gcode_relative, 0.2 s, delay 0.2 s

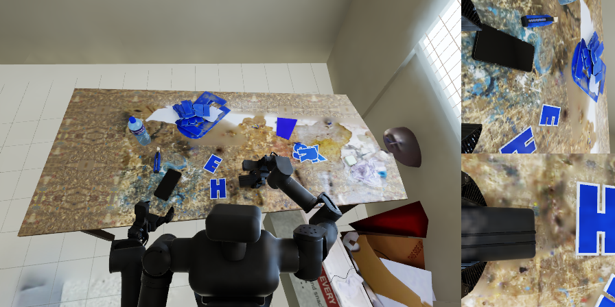R 428 -101 17, -4 34 -94, 100 9 -1, 62. L 255 340 154, 76 -20 -61, -24 -97 2, 105. Camera -82 0 1311, 47 1 -88, 1 -100 -1

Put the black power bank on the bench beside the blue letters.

T1 G91 G1 X0.7 Y1.2 Z0.4 A0.0 B0.0 C0.0 S100.9
